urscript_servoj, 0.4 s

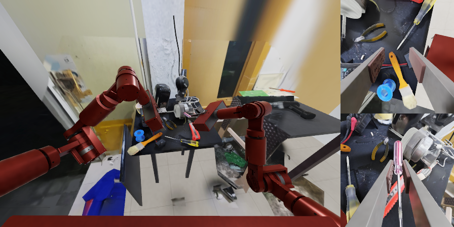R joints 148 -95 -94 -91 24 99 -32, 597 -118 108, 63 47 -62, 72 -65 24, 14. L joints -154 -106 142 -88 -41 109 0, 520 42 120, 27 -28 -92, -94 -29 -19, 40. Torso joints 584. Base. Head 0 37. Camera 107 1 513, 79 0 -61, 0 -100 0
servoj([2.5770, -1.6603, -1.6459, -1.5800, 0.4201, 1.7315, -0.5640]) # right
rq_move(217) # right
servoj([-2.6838, -1.8439, 2.4833, -1.5291, -0.7109, 1.9043, 0.0046]) # left
rq_move(147) # left
set_torso([0.584])
set_base([0.000, 0.000, 0.0000])
set_head([0.0000, 0.6477])

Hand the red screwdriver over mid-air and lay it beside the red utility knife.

servoj([2.6030, -1.6542, -1.5743, -1.5400, 0.2746, 1.7889, -0.3031]) # right
rq_move(255) # right
servoj([-2.6872, -1.9094, 2.4529, -1.4040, -0.7432, 1.9910, -0.3225]) # left
rq_move(146) # left
set_base([0.000, 0.000, -0.0005])
